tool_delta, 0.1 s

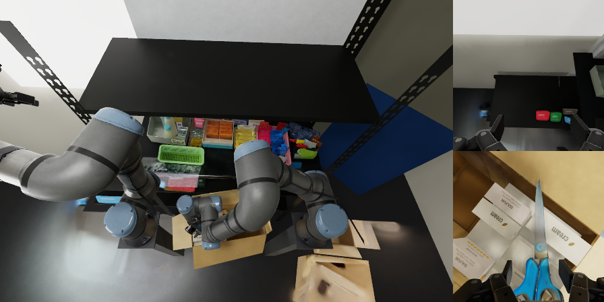R -123 1199 223, 13 98 -12, -68 0 -73, 65. L -747 601 552, 0 88 48, 100 0 0, 88. Camera 1015, 2 86 51, 100 -2 0

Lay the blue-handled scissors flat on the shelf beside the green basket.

R499500500500499500459
